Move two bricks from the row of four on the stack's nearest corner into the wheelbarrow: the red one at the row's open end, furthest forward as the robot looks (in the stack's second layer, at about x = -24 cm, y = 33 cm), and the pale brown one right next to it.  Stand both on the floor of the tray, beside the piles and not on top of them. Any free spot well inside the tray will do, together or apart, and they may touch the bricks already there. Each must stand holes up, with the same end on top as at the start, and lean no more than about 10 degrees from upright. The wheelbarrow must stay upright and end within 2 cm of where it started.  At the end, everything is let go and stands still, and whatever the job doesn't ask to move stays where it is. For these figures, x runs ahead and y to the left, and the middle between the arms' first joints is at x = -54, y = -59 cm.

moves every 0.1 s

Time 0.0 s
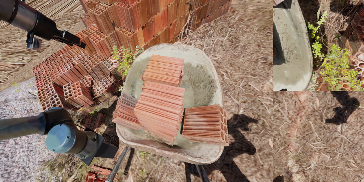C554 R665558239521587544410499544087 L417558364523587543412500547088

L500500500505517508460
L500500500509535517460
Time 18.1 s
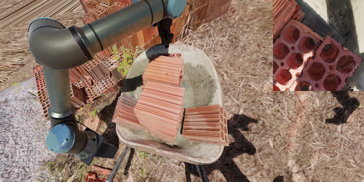C554 R665558239521587544410499544087 L519605403499600501468499595042

L461463496500522501500
L457466496500523501500
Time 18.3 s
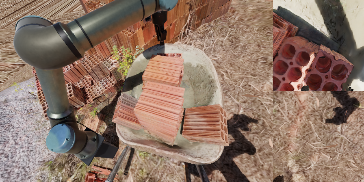C554 R665558239521587544410499544087 L512598403499600501482499598042

L458466496500522500500
L458465496499523500500
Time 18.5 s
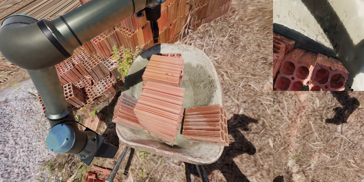C554 R665558239521587544410499544087 L504592402499600501496498600042

L458465495499522500500
L465472496500518501500
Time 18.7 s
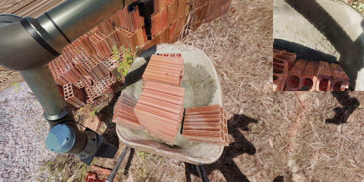C554 R665558239521587544410499544087 L497585401499600501510499600042

L473479497500514500500
L486491498500507500500
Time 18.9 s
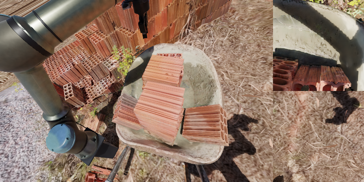C554 R665558239521587544410499544087 L493582401499600502518499598042

L494497499499503500500
hold
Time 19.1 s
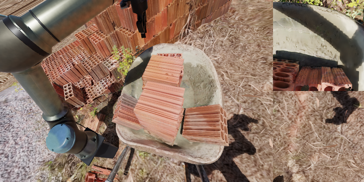C554 R665558239521587544410499544087 L492581401499600501519499598042

hold
L500502500
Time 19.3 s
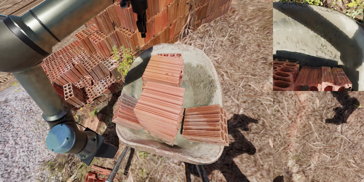C554 R665558239521587544410499544087 L492581401499600501519499598042

L500502500
hold
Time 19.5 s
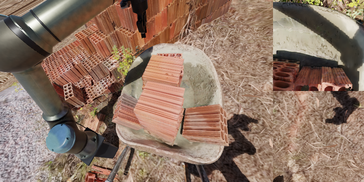C554 R665558239521587544410499544087 L492581401499600501519499598042

hold
hold
L496503503
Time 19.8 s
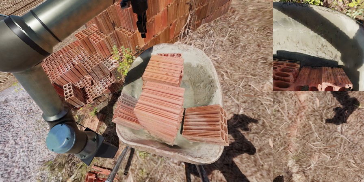C554 R665558239521587544410499544087 L492582401499600501519499598042

L484509514
L465518529501501500500
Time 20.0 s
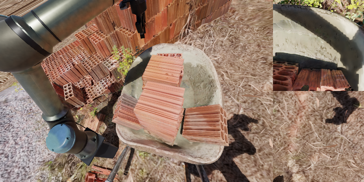C554 R665558239521587544410499544087 L490583402499600501519499598042

L443527543
L421536552501502500500
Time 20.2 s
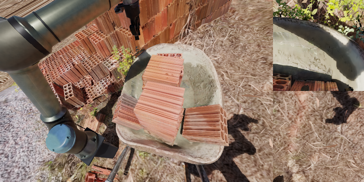C554 R665558239521587544410499544087 L477589412499600502519499598042

L400542556
L381549555501503499500
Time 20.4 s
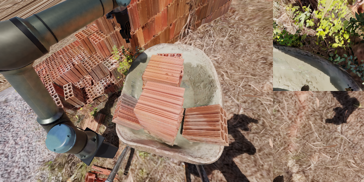C554 R665558239521587544410499544087 L464595420499600502520499598042

L365553548
L409535527
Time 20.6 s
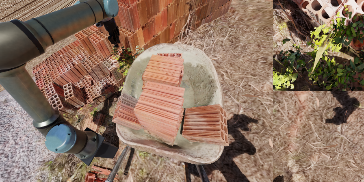C554 R665558239521587544410499544087 L435607430500600502522498598042

L401536518500501500500
L382543510501502501500
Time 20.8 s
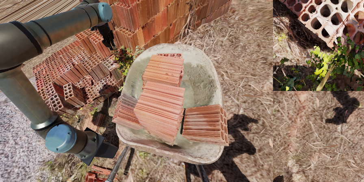C554 R665558239521587544410499544087 L420613433500600502523498597042

L393538508
L394537496501502501500
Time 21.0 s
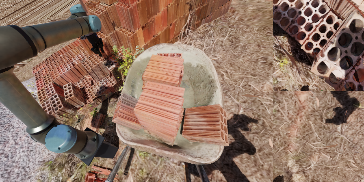C554 R665558239521587544410499544087 L400620434499600503523498597042

L382541484
L394537483
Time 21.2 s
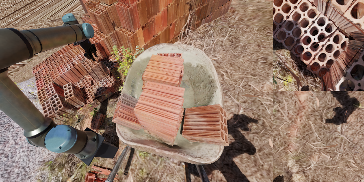C554 R665558239521587544410499544087 L381627432499600503524498597042

L401534472501502500500
L396536460
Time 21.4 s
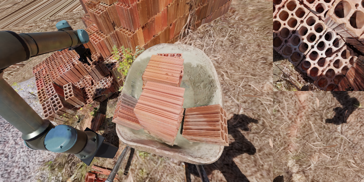C554 R665558239521587544410499544087 L360634426499600503525497597042

L407532463
L420529457500501501500
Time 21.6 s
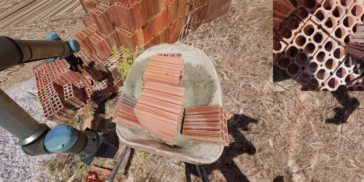C554 R665558239521587544410499544087 L343641419499600504526497597042

L421530448500502501500
L399539426500502502500
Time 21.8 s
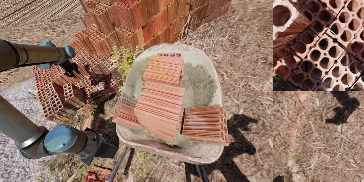C554 R665558239521587544410499544087 L326647408498600503527497596042

L420531432
L439524439501502501500
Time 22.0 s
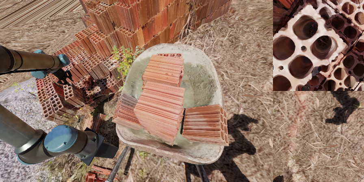C554 R665558239521587544410499544087 L312653395497600503528498596042

L458517453
L476510470
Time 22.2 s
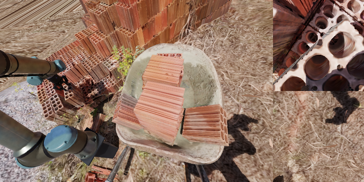C554 R665558239521587544410499544087 L305656387497600504529497596042

L490504488
L498500498
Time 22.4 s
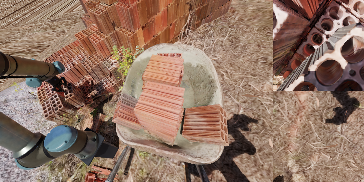C554 R665558239521587544410499544087 L304657385497600504529497596042

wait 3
L501502500
L502506499500501500500
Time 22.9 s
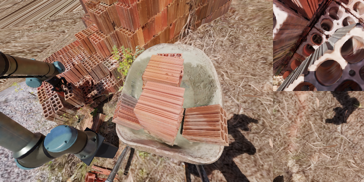C554 R665558239521587544410499544087 L304657385497600504529497596042

L502507499
L502507499
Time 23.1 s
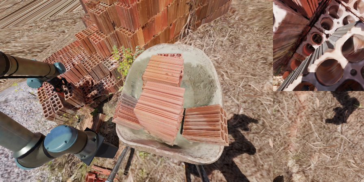C554 R665558239521587544410499544087 L304658385497600504530497595042

L501505500
L500505500
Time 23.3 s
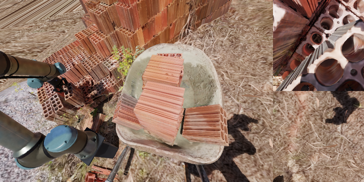C554 R665558239521587544410499544087 L304659385497600504530497595042

L500504500
L500504500
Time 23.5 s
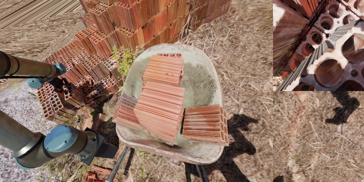C554 R665558239521587544410499544087 L304660385497600504530497595042

L500504500
L500505499
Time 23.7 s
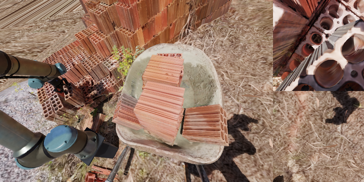C554 R665558239521587544410499544087 L304660385497600504530497595042

L500506499
L500508499
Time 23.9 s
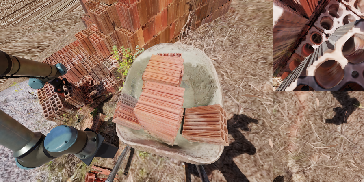C554 R665558239521587544410499544087 L304661385497600504530497595042

L500510500
L500512500
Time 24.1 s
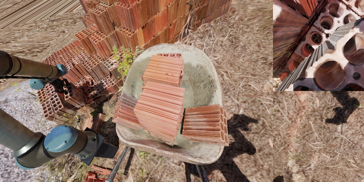C554 R665558239521587544410499544087 L304662385497600504530497595042

L500512500
L500512499
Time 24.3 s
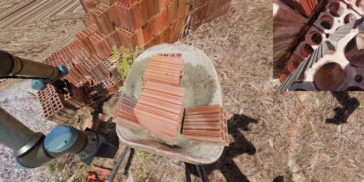C554 R665558239521587544410499544087 L304665385497600504530497595042

L500510499
L500509499
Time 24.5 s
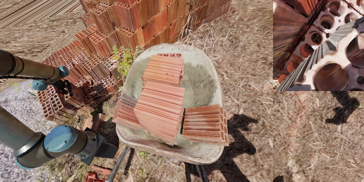C554 R665558239521587544410499544087 L304666385497600504530497595042

L500507500
L500505500
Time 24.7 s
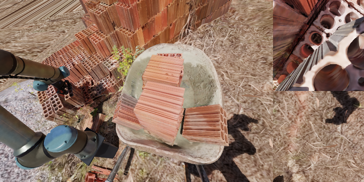C554 R665558239521587544410499544087 L304668385497600504530497595042

L500503499500500500494
L500502499500500500494
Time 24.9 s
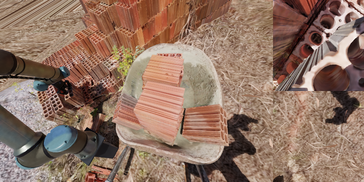C554 R665558239521587544410499544087 L304668385497600504530497595042

L500501499500500500492
hold
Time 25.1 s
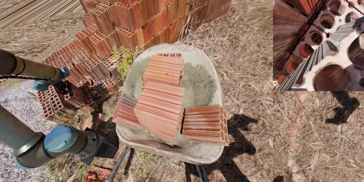C554 R665558239521587544410499544087 L304668385497600504530497595035

L500499500
hold
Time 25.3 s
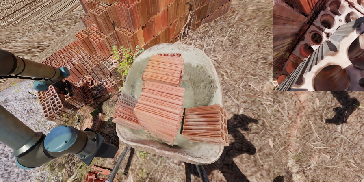C554 R665558239521587544410499544087 L304668385497600504530497595034

L500498499
L500498500
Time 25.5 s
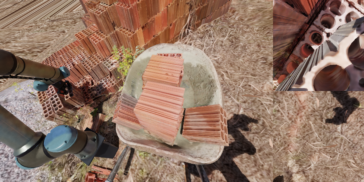C554 R665558239521587544410499544087 L304668385497600504530497595034

L500498500500500500488
L500498500500500500488
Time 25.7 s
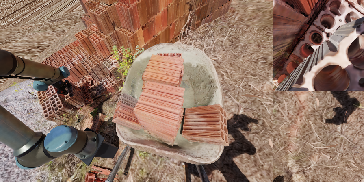C554 R665558239521587544410499544087 L304668385497600504530497595033

L500496500500500500488
L500494500
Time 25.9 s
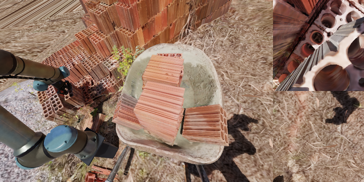C554 R665558239521587544410499544087 L304667385497600504530497595033

L499490501
L499486501
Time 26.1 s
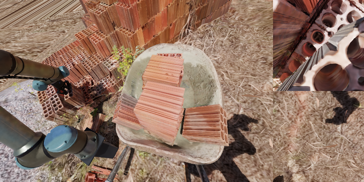C554 R665558239521587544410499544087 L304666384497600503530498595033

L499478502
L500472502
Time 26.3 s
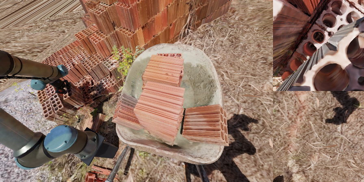C554 R665558239521587544410499544087 L304664384497600503530498595033

L500463502
L500458501
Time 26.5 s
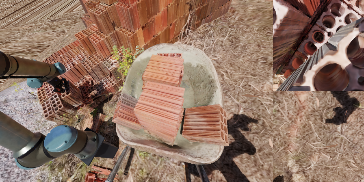C554 R665558239521587544410499544087 L305657384497600503530498595033

L500449501
L501445501
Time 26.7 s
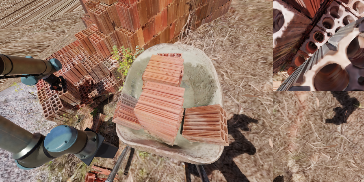C554 R665558239521587544410499544087 L305651384497600503530498595033

L501441501
L501441501
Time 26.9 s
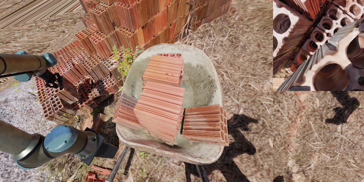C554 R665558239521587544410499544087 L305638383497600503530498595033

L501441501
L501441501
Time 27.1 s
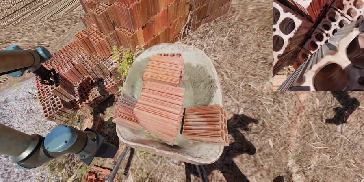C554 R665558239521587544410499544087 L305628383497600503530498595033

L501442500
L501441500
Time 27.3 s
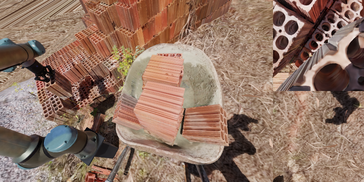C554 R665558239521587544410499544087 L306618383497600503530498595033

L507443499501502501490
L513443500501504501490
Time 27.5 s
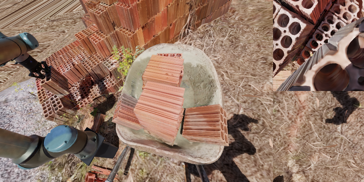C554 R665558239521587544410499544087 L307609382497600503531498595033

L523447499501507500490
L527449500501508500490
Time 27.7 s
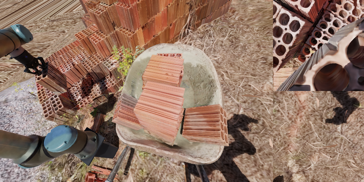C554 R665558239521587544410499544087 L310601382497600503534498594033

L528462499501507500490
L523471500501505501490
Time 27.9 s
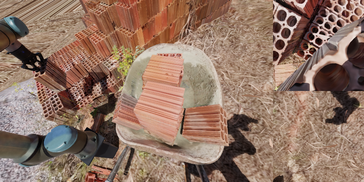C554 R665558239521587544410499544087 L315594382498600503538498592033

L513486500
L505491501
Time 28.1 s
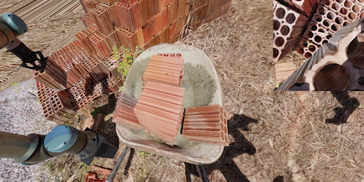C554 R665558239521587544410499544087 L319591381498600503540498591033

L500497501
L500497501
L500497501
L500497502
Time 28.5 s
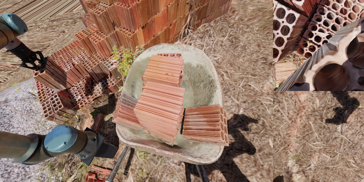C554 R665558239521587544410499544087 L319591381497600504540498591033

L499497502
L500498501
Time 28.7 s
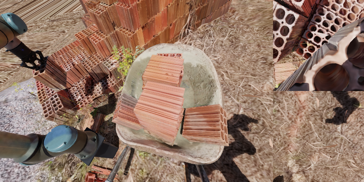C554 R665558239521587544410499544087 L319590382497600504540497591033

hold
hold
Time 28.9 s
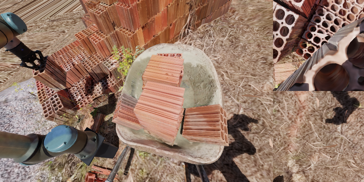C554 R665558239521587544410499544087 L319590382497600504540497591033

L504500503
L516500511500503500490
L535500523500506500490
